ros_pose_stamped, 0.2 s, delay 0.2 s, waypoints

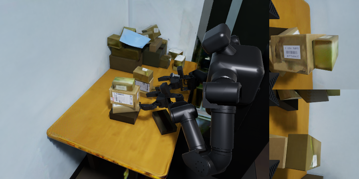R 383 -109 139, 95 12 -29, 13 -99 0, 108. L 398 121 166, 93 -1 -37, -2 -100 -4, 108. Camera 108 913 906, 31 -73 -61, -92 -39 0
right_pose: {position: {x: 0.3831, y: -0.1086, z: 0.1389}, orientation: {x: -0.801, y: -0.051, z: -0.595, w: 0.037}}
right_gripper: {position: 0.1078}
left_pose: {position: {x: 0.3982, y: 0.1206, z: 0.1657}, orientation: {x: -0.828, y: 0.020, z: -0.560, w: 0.009}}
left_gripper: {position: 0.1078}

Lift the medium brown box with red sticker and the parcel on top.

right_pose: {position: {x: 0.3833, y: -0.1086, z: 0.1396}, orientation: {x: -0.803, y: -0.050, z: -0.593, w: 0.038}}
right_gripper: {position: 0.1074}
left_pose: {position: {x: 0.4065, y: 0.0959, z: 0.1877}, orientation: {x: -0.825, y: -0.029, z: -0.562, w: 0.040}}
